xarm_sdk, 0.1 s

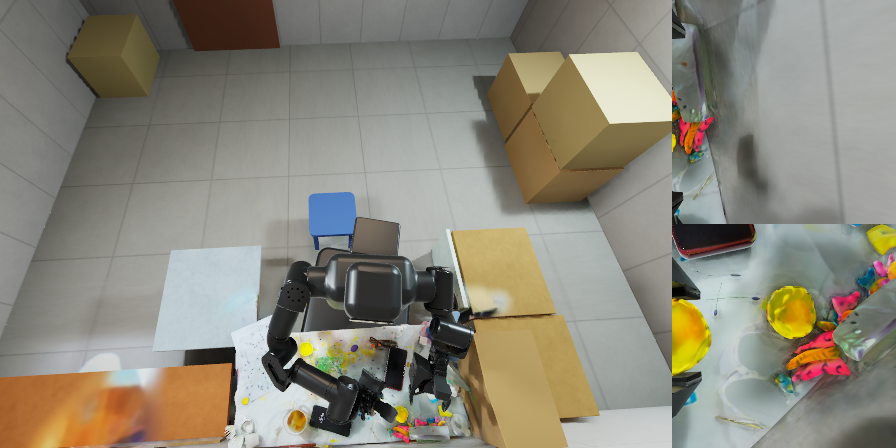R 364 73 55, 23 38 -90, 86 -50 1, 54. L 363 231 209, 82 -11 -57, -14 -99 0, 105. Camera 279 -93 1494, -44 -2 -90, -5 100 0
right.set_servo_cartesian([364.1, 72.7, 55.2, 179.6, -26.2, 60.0])
right.set_gripper_position(436)
left.set_servo_cartesian([362.8, 231.4, 208.5, -179.8, -55.5, -8.1])
left.set_gripper_position(850)

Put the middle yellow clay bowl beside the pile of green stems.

right.set_servo_cartesian([328.9, 40.1, 52.3, 179.9, -26.2, 59.9])
right.set_gripper_position(408)
